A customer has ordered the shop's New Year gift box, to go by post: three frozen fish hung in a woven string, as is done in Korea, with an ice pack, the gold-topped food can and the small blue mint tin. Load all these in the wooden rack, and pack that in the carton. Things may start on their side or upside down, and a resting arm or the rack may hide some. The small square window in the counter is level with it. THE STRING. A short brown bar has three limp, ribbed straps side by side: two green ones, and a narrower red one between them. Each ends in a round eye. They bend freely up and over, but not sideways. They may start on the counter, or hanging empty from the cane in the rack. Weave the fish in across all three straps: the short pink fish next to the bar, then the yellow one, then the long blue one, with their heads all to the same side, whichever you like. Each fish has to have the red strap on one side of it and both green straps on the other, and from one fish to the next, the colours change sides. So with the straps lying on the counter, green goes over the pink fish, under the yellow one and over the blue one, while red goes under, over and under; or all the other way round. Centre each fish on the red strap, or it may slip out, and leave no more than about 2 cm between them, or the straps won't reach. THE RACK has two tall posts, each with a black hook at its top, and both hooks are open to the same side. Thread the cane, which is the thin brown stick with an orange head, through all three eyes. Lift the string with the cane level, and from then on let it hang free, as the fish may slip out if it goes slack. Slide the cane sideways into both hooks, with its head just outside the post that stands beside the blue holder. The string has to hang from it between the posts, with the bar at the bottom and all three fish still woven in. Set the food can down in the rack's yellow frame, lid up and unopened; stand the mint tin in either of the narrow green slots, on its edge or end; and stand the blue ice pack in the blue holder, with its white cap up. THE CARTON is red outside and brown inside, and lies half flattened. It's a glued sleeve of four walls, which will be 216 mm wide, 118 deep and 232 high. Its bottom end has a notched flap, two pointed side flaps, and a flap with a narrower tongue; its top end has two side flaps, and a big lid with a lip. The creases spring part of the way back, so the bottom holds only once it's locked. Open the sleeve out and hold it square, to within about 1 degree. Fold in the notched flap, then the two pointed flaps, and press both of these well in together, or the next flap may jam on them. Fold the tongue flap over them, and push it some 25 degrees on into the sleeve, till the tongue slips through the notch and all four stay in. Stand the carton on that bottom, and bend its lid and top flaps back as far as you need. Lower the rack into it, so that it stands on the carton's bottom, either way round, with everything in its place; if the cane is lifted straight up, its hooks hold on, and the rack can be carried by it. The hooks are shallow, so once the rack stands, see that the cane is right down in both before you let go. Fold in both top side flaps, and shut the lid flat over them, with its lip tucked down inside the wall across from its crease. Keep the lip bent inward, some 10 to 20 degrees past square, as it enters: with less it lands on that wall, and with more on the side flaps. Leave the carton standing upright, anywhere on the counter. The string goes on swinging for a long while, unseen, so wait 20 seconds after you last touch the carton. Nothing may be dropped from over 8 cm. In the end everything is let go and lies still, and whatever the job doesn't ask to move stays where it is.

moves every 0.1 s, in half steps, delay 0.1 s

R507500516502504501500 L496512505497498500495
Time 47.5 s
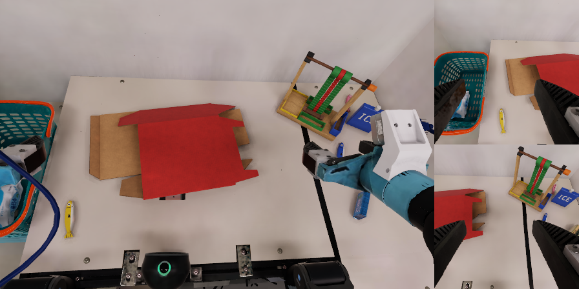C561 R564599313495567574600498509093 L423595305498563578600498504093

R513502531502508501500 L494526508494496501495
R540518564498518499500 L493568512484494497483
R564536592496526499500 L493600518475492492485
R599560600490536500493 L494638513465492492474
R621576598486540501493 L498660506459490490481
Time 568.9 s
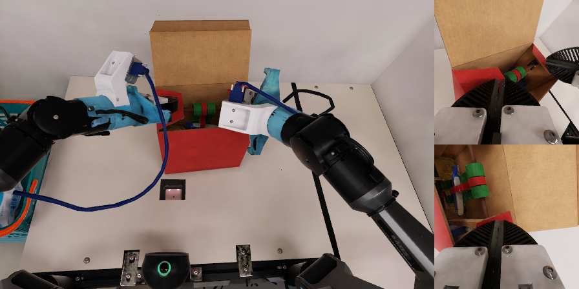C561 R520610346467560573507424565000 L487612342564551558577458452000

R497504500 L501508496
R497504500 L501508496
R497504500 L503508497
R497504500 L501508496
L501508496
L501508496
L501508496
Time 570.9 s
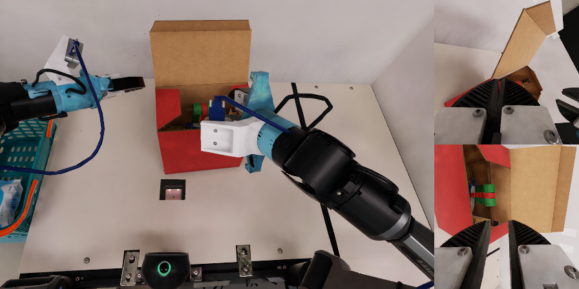C561 R513597330472561574491421561024 L469608353578531554555424464000

R464464468505494507500 L479500628503494484500
R482476485503496505500 L508496603505494491500
R498480496 L532492584507492498500
R506482502 L554476547507496501500
R510482503 L566460521507502501500
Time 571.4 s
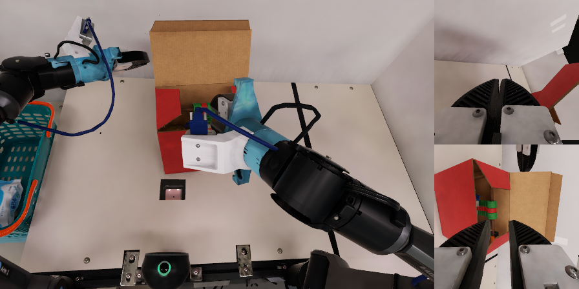C561 R506594324468559574490420560025 L469615375578528557552421468000

R510482503 L546432489507502498500
R510482503 L521412468507500501500
R510482503 L505406447506496499500
R510482503 L504398433508496496500
R509482502 L509416414509496495500
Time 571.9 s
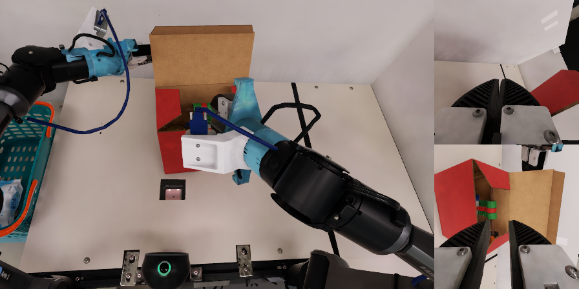C561 R506594324468559574490420560025 L477606372578528556551420468000

R507486504 L514442405507496495500
R506490502 L513472402505498497500
R506492502 L513486402505498497500
R506492502 L512496416507500498500
R506492502 L510502428507500498500
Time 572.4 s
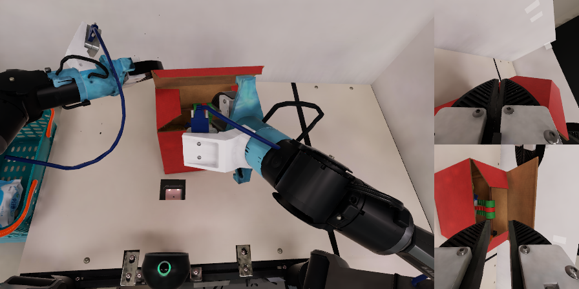C561 R507593324468559574490420559025 L480602353578526557550419469000

R504492501 L509502445508502499500
R504492501 L510504454507504501500
R504492501 L510500466506504499500
R504492501 L510498475
R504494501 L506492468502510501500
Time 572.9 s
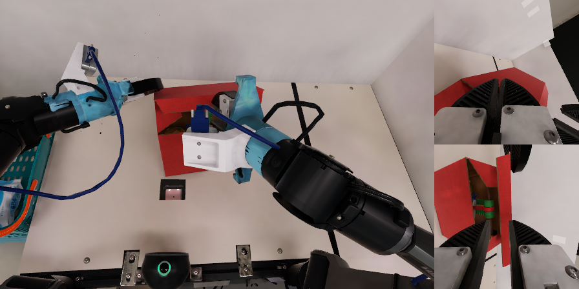C561 R507593324468559574491420559025 L480603346577524559551421467000

R504494501 L498486459499516504500
R504494501 L478472458499516504500
R504494501 L458458463500512503500
R504494501 L453452479503502500500
R504494501 L453446497507494498500
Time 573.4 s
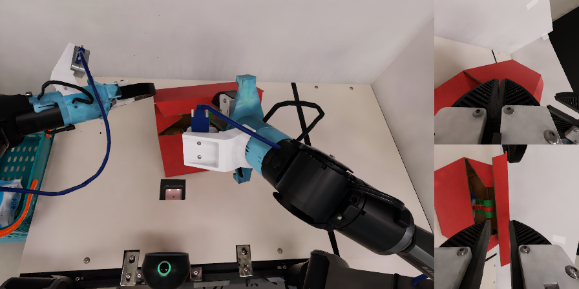C561 R507593324468559574491420559025 L476602341580527553549420466000

R504496501 L468454504508492499500
R504496501 L482462500510496500500
L491470495509498502500
L495470493509500502500
L495470493507500501500
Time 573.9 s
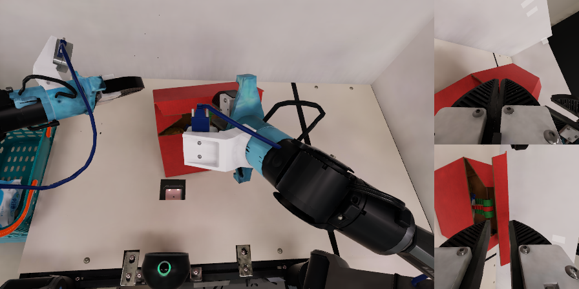C561 R507592324468558575491420559025 L471599342579527555550419468000

L497470495508500499500
L495472496508498499500
L495472496510498500500
L495472496510498500500
L495472496510498500500
L495472496508498499500
L495472496508498499500
L494476498507498501500
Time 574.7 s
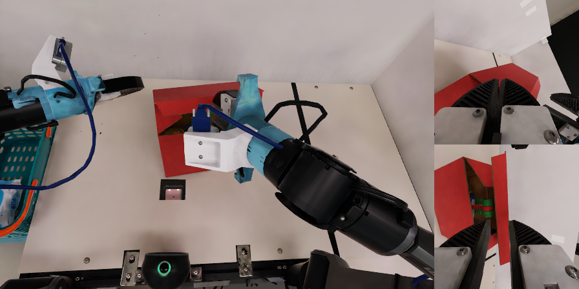C561 R507592324468558575491419559025 L471598341579526555550420467000

L496480499506498499500
L496480499506498499500
L496480499506498499500
L494480501506498499500
L494480501506498499500
L496480499506498499500
L496480499506498499500
L496480499506498499500
L496480499
L496480499
L497482500
L497488500
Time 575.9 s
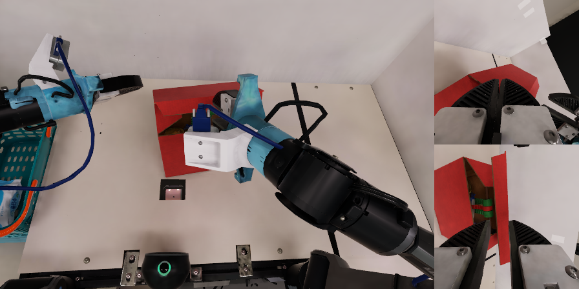C561 R507592324468558575491419559025 L471597341579525556550420466000

L499494502
hold
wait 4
R489492504499496504500
R480482509496490507500
R474478525499486507500
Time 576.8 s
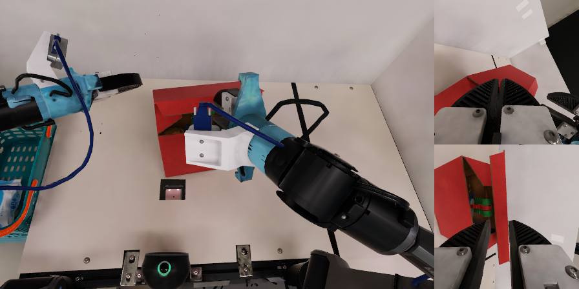C561 R507591325467558575491419559025 L471596341579525556550421465000

R471480538501484506500
R477502541503488500500
R486516535504490495500
R492528519502494494500
R494540508499496494500
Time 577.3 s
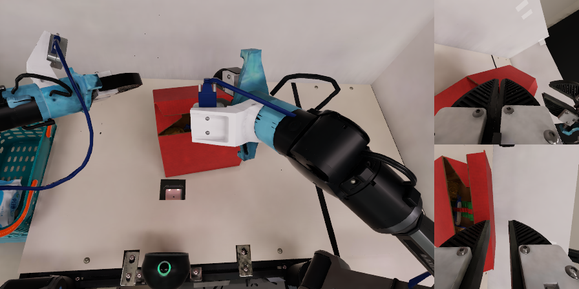C561 R506587331462555574490418556025 L471596341579525556550421465000

R493544496
R494538492
R496530489
R496530489
R495538488
